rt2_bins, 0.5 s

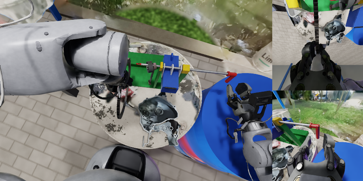R 520 -318 231, 90 42 -13, 42 -91 -4, 41. L 377 92 307, 9 -4 -100, 12 -99 5, 10. Camera 233 -4 805, 27 8 -96, 28 -96 0

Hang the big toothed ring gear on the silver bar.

0 128 128 128 128 128 128 168 159 126 116 135 127 135 255
